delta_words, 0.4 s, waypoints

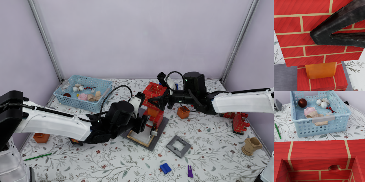R 78 479 543, -83 32 46, 48 -1 88, 82. L 18 515 463, 56 39 73, 80 0 -60, 63. Camera 678, 0 64 77, 100 1 0

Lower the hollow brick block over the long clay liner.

R right 2 down 6 away 2 tipnear 1 cw 1 tipright 1 close 13 L right 0 tipaway 0 open 1
